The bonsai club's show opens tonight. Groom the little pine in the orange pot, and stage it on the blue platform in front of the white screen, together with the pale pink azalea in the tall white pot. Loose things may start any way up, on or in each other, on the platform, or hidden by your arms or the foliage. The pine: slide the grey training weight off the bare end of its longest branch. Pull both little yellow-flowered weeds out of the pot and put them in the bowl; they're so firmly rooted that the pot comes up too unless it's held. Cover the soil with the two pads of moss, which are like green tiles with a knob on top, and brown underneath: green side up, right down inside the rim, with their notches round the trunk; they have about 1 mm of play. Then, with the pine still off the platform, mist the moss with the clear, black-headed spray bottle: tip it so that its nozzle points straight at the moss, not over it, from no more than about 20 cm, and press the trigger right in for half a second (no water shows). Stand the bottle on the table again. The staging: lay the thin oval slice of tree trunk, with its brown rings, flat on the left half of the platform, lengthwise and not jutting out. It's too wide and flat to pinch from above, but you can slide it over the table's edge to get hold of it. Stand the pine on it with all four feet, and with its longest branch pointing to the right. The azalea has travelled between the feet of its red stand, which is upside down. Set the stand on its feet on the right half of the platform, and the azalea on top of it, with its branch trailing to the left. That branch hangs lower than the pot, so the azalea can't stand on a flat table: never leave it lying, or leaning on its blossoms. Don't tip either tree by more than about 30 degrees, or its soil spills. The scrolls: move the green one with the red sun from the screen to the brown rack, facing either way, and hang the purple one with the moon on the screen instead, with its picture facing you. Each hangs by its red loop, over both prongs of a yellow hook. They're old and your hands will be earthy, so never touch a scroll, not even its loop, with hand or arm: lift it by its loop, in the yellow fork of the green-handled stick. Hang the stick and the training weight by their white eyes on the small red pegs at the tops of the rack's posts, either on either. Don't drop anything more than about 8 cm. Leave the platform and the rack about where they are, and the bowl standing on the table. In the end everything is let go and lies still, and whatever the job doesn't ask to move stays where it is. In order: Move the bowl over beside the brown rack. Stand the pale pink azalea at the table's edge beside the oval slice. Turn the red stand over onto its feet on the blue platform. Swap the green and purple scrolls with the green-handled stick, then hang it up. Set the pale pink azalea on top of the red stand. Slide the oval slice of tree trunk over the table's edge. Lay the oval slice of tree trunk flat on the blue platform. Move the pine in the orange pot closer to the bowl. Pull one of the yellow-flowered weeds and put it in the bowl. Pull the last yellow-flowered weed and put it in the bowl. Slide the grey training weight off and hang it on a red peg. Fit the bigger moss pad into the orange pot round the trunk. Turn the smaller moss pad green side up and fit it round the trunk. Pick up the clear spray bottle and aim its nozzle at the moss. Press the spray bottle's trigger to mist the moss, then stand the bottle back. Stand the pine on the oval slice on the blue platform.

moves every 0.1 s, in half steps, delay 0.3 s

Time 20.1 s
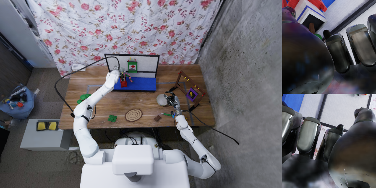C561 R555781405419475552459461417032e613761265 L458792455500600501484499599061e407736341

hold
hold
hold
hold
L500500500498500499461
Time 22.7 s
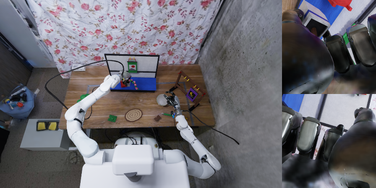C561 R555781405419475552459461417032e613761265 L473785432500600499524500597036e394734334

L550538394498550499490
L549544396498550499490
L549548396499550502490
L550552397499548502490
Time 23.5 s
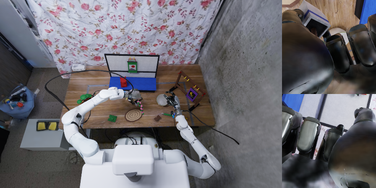C561 R555781405419475552459461417032e613761265 L494798391500600500583500556036e390739329

L564582420497550501490
L559590431496548499490
L554592442497546498490
L540576457496534499490
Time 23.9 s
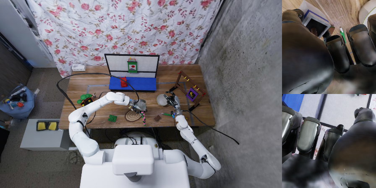C561 R555781405419475552459461417032e613761265 L505812373500600501597500524036e399744333

L533554464496524499490
L519526481497512498490
L509508489
L502502497
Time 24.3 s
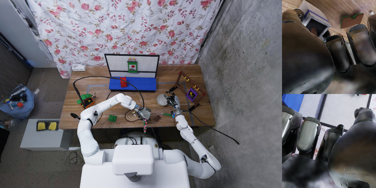C561 R555781405419475552459461417032e613761265 L512827364499600500600501498036e413749338

hold
hold
hold
L502512497501500503490
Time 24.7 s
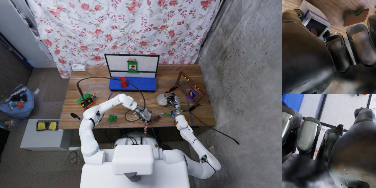C561 R555781405419475552459461417032e613761265 L515830362500600499600500493036e417750339

L504524498499500504490
L502526497
L502520497
L501510498
L500506500
L498506499
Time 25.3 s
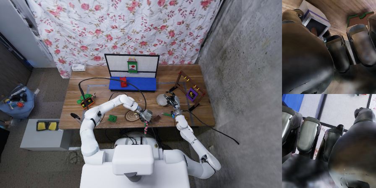C561 R555781405419475552459461417032e613761265 L515834362498600499600502492036e418751339

L498506499
L498504499
L498504499
L497504501
L497504501
L498504499
L498504499
L497504501
L497504501
L498504499
L498504499502500501525
L497504501502500501525
L497504498499500502514
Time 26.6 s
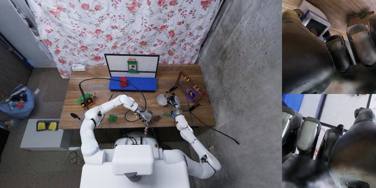C561 R555781405419475552459461417032e613761265 L516834362499600498600501492036e419751339

hold
L502496501
L502496501
hold
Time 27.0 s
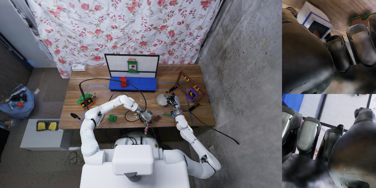C561 R555781405419475552459461417032e613761265 L515835362498600499600502493055e419752339

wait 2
L502476501
L502454501
L500442507
L497442508
L497466508
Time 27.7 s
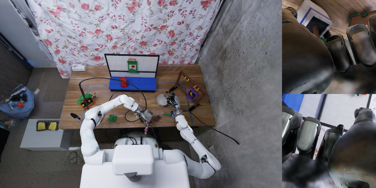C561 R555781405419475552459461417032e613761265 L515834361497600498600503492055e419751339

L497488508
L498500503
hold
hold
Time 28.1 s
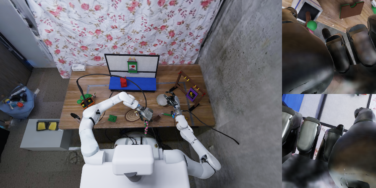C561 R555781405419475552459461417032e613761265 L516824362498600498600502492055e417747340

L499476502500500500523
L499452502500500500523
L481456533523496498511
L459472564543490499500
L438486577553486499500
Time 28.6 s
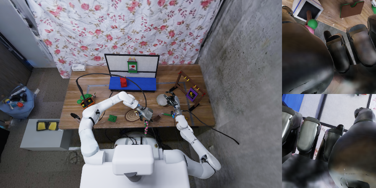C561 R555781405419475552459461417032e613761265 L516821361497600498600502492072e415747340

L432494582557486497500
L429500580558484495500
L429502576560484496500
L431506570557486497500
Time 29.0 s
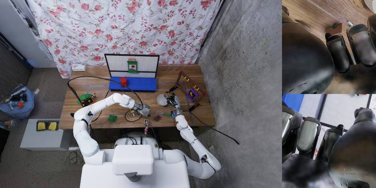C561 R555781405419475552459461417032e613761265 L509816374497597525600504499077e404745336

L432508568556486498500
L433512571556484498500
L435518567554486497500
L434526565553486496500
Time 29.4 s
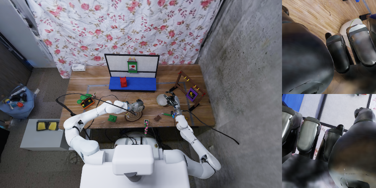C561 R555781405419475552459461417032e613761265 L495813395494575566599499510077e389749322

L430528571554484497500
L430532574553484499500
L434532576554484497500
L440528573552486498500
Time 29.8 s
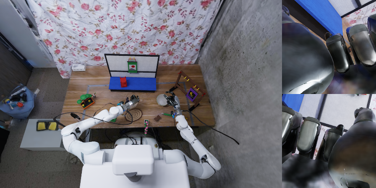C561 R555781405419475552459461417032e613761265 L480810416485531594598489519077e385757311

L447528571547486497500
L463520557535488497500
L477516542525492497500
L496508521511496498500
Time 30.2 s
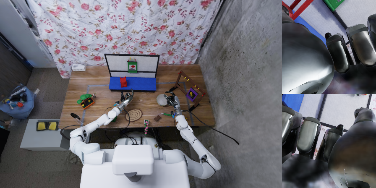C561 R555781405419475552459461417032e613761265 L466812432476491597595480522077e396769310

L503504509
L506498502
L502498501
hold
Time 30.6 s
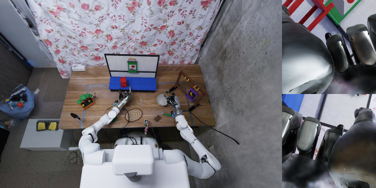C561 R555781405419475552459461417032e613761265 L461814439471477593594476523077e411776314

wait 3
L496496514
L491492525
L490488534
L492488535
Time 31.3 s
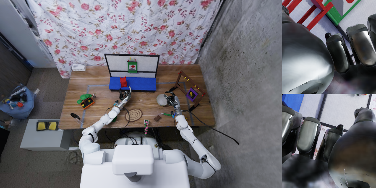C561 R555781405419475552459461417032e613761265 L462814440471477593594475523078e412776315

L493488533
L495488530
L498492518
L501496506e518498509
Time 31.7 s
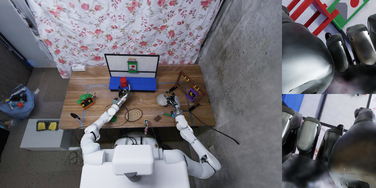C561 R555781405419475552459461417032e613761265 L459812446471477593594475523078e416775318

Le511500505
Le511500505
Le511500505
L501502498502502501462e511500505
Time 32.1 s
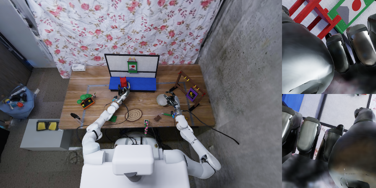C561 R555781405419475552459461417032e613761265 L459811449471477593594475524078e419774321

L500502500502500501462e511500505
L502504501499500502486
L503502499500502500486
L501502498500502500486
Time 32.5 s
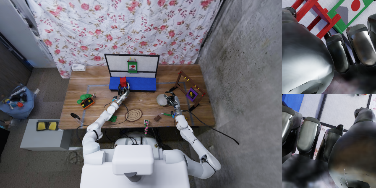C561 R555781405419475552459461417032e613761265 L458811449471476593594475523058e420774321

hold
hold
hold
hold
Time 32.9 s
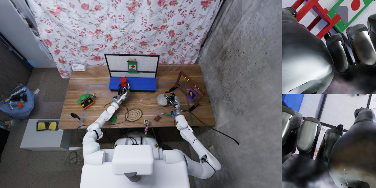C561 R555781405419475552459461417032e613761265 L459811449471476593594475523058e420774321

L498480499
L500460500
L500452488490506482490
L500456481479510467490
L504458469473514456490
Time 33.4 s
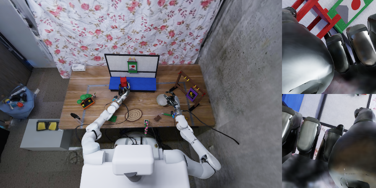C561 R555781405419475552459461417032e613761265 L459809449471477593594475523058e416773320

L502456463469514452490
L502452461469514449490
L502450461470514447490
L501452462472512448490
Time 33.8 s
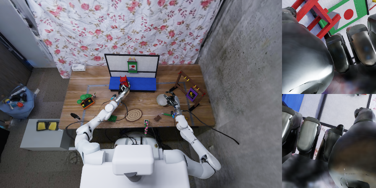C561 R555781405419475552459461417032e613761265 L460803446474497597588459522058e403770316

L503454462472512448490
L509456461473510449490
L514460464475508450490
L529476474475506450490
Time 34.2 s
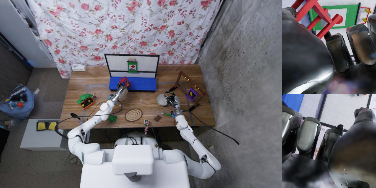C561 R555781405419475552459461417032e613761265 L461794438491532594566431530058e391766308

L540488483477504451490
L550502497474504448490
L555512507474504445490
L550518518475500443490
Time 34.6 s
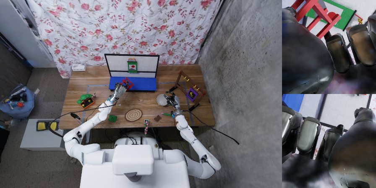C561 R555781405419475552459461417032e613761265 L465789432510550586539418543058e387765304

L548522522473498442490
L550524523473496442490
L550524523473494442490
L550526523473492442490
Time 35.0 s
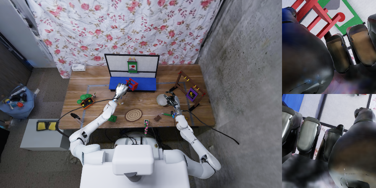C561 R555781405419475552459461417032e613761265 L474792434531557576511418556058e394771305

L550526523473490442490
L550526523473488442490
L551526521472488441490
L552526519472486441490
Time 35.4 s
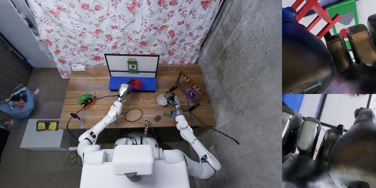C561 R555781405419475552459461417032e613761265 L484799439553553566473437573058e409780307

L549526520473482442490
L553526518472480444490
L553528518469480444490
L551524517472480448490
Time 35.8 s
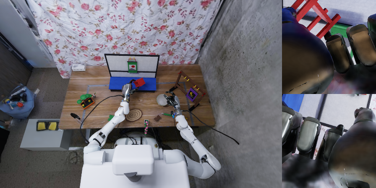C561 R555781405419475552459461417032e613761265 L492805443567541562446470579058e426784307

L548520514473480454490
L538512511480484465490
L528504509488488475490
L512498508494494487490
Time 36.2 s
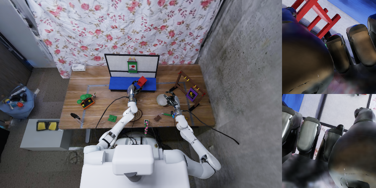C561 R555781405419475552459461417032e613761265 L501812446571528565431509572058e443785308

L504496505
L497494505
L496496502
L496496502
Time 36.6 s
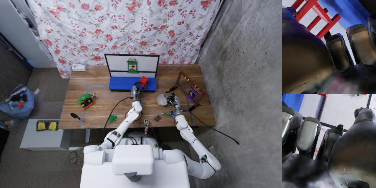C561 R555781405419475552459461417032e613761265 L506814447570524567429525566058e452783309

L498496503
hold
hold
hold
hold
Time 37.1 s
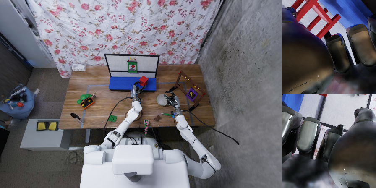C561 R555781405419475552459461417032e613761265 L506813448570523567429525566058e452783309

L499510502
L499520502497500501490
L499524502
L500518500
L500508500
L500506500
L498506499
